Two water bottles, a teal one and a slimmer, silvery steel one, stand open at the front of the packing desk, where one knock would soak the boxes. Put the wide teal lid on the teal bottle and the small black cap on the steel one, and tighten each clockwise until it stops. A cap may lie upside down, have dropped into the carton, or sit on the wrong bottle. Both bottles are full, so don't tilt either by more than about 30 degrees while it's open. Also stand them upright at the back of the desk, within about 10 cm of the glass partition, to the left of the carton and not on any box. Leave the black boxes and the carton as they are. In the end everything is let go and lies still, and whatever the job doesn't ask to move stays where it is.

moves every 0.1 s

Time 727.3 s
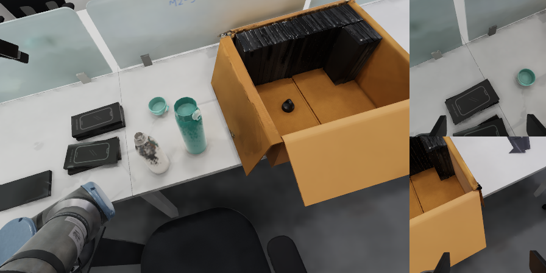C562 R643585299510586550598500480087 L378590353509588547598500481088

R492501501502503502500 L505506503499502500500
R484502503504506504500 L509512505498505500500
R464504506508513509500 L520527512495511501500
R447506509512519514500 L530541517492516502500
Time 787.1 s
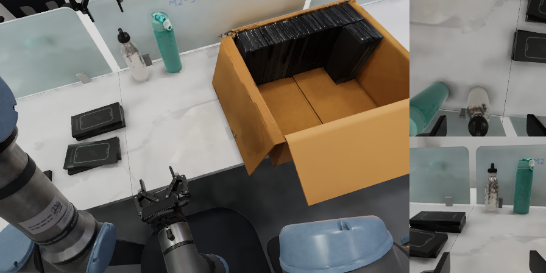C562 R448657306461517590592500540087 L416607411500600500408500462088

hold
hold
hold
hold
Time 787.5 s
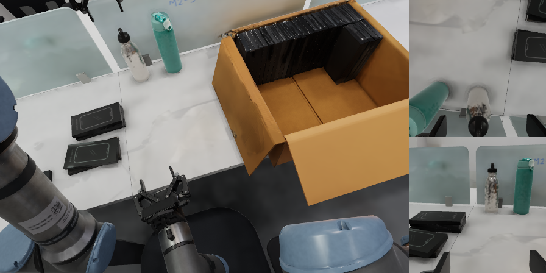C562 R448657306461517591592500540087 L416607411500600500408500462088

done
